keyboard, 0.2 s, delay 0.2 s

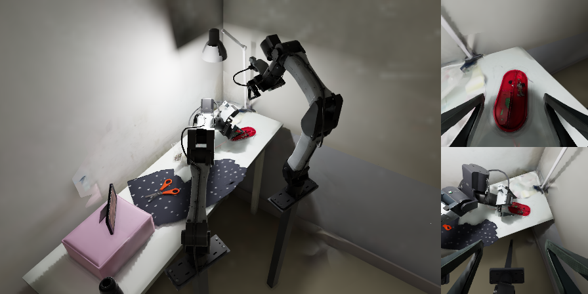R 153 664 1048, -29 88 37, 79 0 61, 98. L 69 913 1152, 76 48 44, 50 0 -87, 94. Camera 982, 0 67 74, 100 0 0

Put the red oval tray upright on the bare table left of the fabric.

-
